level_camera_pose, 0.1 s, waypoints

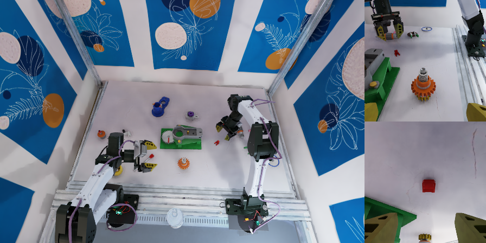R 249 915 518, -28 94 -18, 60 3 -80, 50. L -108 816 340, 97 23 10, 10 1 -99, 77. Camera 991, 2 84 55, 100 -3 0
R562729380472594482560503420050 L473704335597523510510501401077

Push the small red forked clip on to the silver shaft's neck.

R563729379473594481561501421049 L473704335597524510510500401078
